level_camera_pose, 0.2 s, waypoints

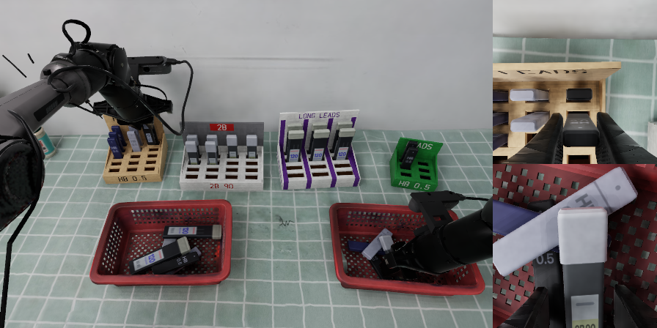R 246 530 257, -29 94 19, 94 24 24, 36. L -221 443 539, -2 90 44, 100 1 3, 17. Camera 553, -1 73 68, 100 2 0
R561633314471594519594524524036 L445611385498590544600501503017

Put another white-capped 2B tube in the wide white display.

R561633314471594519594524524001 L445612385498590544600501503000
